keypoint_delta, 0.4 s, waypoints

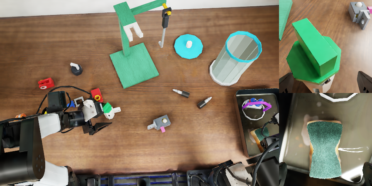R 457 811 139, -8 96 25, 95 0 32, 90. L -138 840 241, 82 50 29, 34 -2 -94, 76. Camera 890, -1 93 36, 100 1 0

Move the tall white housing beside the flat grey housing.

R500500500504500501496500498 L508506507497507503491501510
